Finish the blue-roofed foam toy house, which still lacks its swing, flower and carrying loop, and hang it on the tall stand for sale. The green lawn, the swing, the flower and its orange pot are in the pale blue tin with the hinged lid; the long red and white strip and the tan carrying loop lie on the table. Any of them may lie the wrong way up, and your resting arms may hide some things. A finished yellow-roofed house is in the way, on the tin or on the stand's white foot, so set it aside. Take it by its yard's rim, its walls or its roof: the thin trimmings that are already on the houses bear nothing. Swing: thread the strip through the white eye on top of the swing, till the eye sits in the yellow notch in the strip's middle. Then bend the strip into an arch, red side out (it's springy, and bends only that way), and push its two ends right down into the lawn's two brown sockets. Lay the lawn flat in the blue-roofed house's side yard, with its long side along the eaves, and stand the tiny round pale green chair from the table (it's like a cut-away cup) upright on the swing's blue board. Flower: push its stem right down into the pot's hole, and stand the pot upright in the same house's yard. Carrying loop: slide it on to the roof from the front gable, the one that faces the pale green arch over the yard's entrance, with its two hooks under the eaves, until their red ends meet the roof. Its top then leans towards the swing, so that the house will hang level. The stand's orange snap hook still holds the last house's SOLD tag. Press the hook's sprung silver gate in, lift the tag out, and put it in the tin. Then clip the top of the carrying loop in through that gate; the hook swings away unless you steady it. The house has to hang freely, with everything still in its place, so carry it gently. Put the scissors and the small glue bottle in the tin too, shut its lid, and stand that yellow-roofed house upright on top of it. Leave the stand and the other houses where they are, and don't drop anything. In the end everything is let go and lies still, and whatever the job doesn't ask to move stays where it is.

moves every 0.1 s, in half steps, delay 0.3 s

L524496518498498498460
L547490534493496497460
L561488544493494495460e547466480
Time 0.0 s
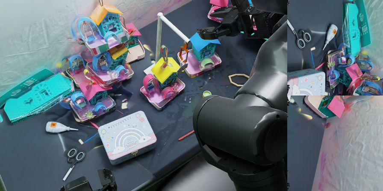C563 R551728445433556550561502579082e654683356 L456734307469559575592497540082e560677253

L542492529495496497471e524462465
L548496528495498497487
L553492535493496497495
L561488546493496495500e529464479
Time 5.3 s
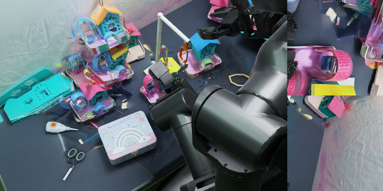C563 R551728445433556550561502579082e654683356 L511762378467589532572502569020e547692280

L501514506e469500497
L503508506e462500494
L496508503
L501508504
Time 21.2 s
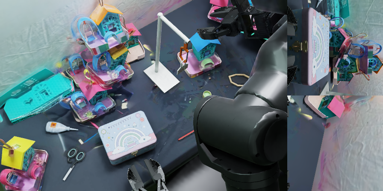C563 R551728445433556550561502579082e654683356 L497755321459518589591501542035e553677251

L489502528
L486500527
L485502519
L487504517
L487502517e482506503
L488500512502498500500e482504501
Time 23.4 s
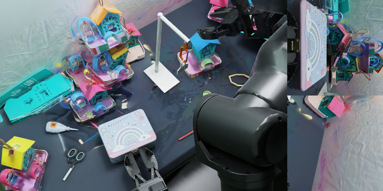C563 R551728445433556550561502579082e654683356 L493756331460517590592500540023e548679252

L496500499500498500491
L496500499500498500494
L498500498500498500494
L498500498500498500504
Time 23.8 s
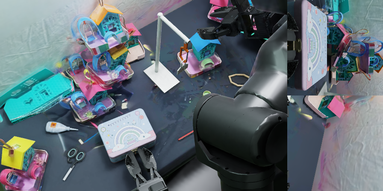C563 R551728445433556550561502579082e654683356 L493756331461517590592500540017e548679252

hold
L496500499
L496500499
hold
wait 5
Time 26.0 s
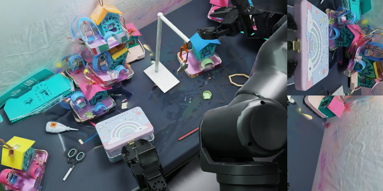C563 R551728445433556550561502579082e654683356 L491744333465555576591501542017e540651227

L504498501500502500519
L506500501500502500508
L504500501
L504500501
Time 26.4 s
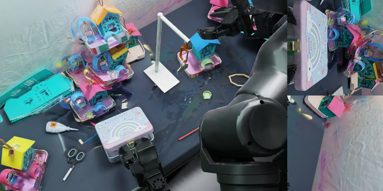C563 R551728445433556550561502579082e654683356 L491743333465556575591501542034e540650227

L504500501
L504500501
L509494492
L513486481
L514482475
L514482475
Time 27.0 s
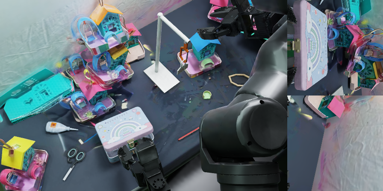C563 R551728445433556550561502579082e654683356 L491743333465556575591501542039e540649227

L510490486
L506498497
hold
hold
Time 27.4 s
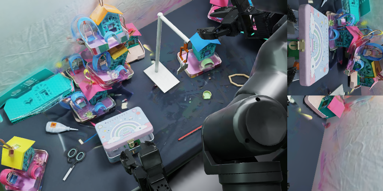C563 R551728445433556550561502579082e654683356 L493740329465556575591501542039e541645225

L502498502485528533500
L502498502469552566500
L498500498463558580500
L502502500463558580500
L502500500465560579500e462486501
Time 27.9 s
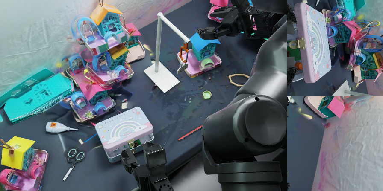C563 R551728445433556550561502579082e654683356 L494740329466556576594519529039e539643224

L504498499465560579500e466488502
L502500498465558579500
L502498502465560579500
L514502524491532552500
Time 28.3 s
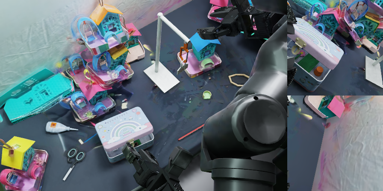C563 R551728445433556550561502579082e654683356 L493740329466556576568570479039e529640224

L526510542514506524500
L518510531516498507500
L507506529513498506500
L506506532514498508500
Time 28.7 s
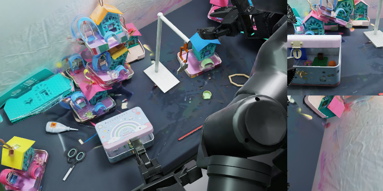C563 R551728445433556550561502579082e654683356 L495740331464551578521586454039e525642225

L508506525511498504500
L500506520507500503500
L491506520
L491506520
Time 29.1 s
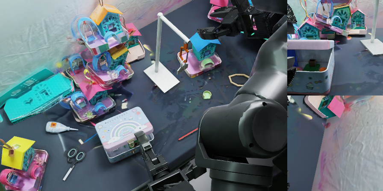C563 R551728445433556550561502579082e654683356 L497742337461542582518591462039e531651228

L496504513
L497506509
L497508507
L497508507
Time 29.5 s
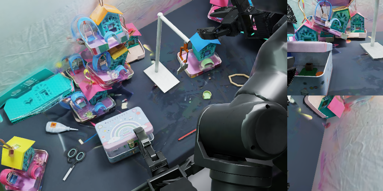C563 R551728445433556550561502579082e654683356 L496743341460539583517592464039e532655230

L497510507
L497508509
L497508507
L501506504
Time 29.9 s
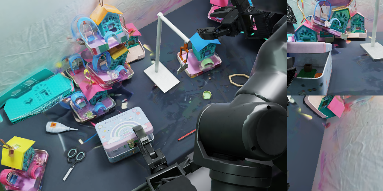C563 R551728445433556550561502579082e654683356 L495744342460539583517592465039e532656231

L502506500
L502504498498500500494
L500504498498500500494
L500504498498500498488
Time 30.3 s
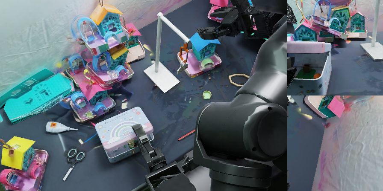C563 R551728445433556550561502579082e654683356 L494744344460539583517592465039e532657232

L502504498500500498488
L502502500500500500488
L500502498500500500488
L500502498500500500488
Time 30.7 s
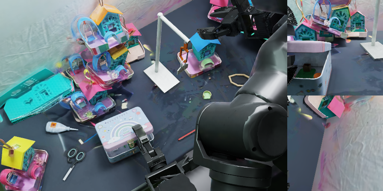C563 R551728445433556550561502579082e654683356 L495745344460540583517592464028e532657232

L500502498500500500488
L500500500500500500489
L498500500500500500494
L498500500500500500494
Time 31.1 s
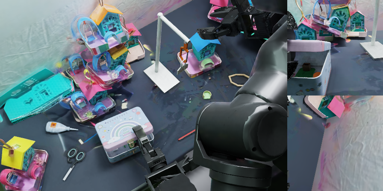C563 R551728445433556550561502579082e654683356 L495745344460540583517592464019e532658232

L500500498500500500494
L500500498500500500504
hold
hold
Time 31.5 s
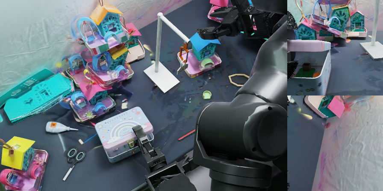C563 R551728445433556550561502579082e654683356 L495745344460540583517592464019e531657231

L497488505485500495500
L494476513471500487500
L491470518465500484500
L491472518464500482500
L491474520467500484500
L490474522467500484500
L488476524467500484500
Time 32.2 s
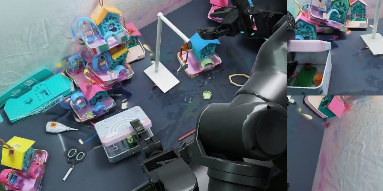C563 R551728445433556550561502579082e654683356 L493740346465559573525581447019e527655231

L488478526467500484500
L487480531467500484500
L485482533467500484500
L486484535467500484500
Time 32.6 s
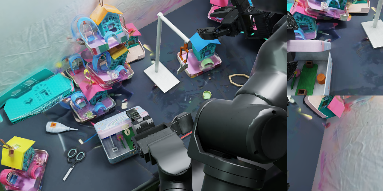C563 R551728445433556550561502579082e654683356 L491735350473579556534562429019e519659236

L484486537467500484500
L485488539467500484500
L483490540469500483500
L483494540469500483500
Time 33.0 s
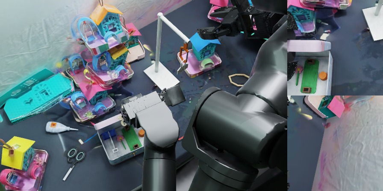C563 R551728445433556550561502579082e654683356 L489732355483593534540538416019e512671251

L483496540467500484500
L488498526480500491500e452494571
L490498524483502493500e423458556
L489502520478502492500
